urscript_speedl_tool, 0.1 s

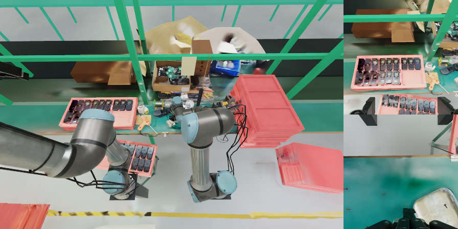R 34 1098 613, 0 100 0, -100 0 1, 2. L -542 341 368, -1 87 49, 100 1 0, 88. Camera 1126, -1 85 53, 100 1 0

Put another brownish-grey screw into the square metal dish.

speedl(in_tool([0.022, 0.035, 0.004, 0.00, 0.02, 0.15]), a=5) # right
rq_move(255) # right
speedl(in_tool([0.000, 0.000, 0.000, 0.00, 0.00, 0.00]), a=5) # left
rq_move(0) # left
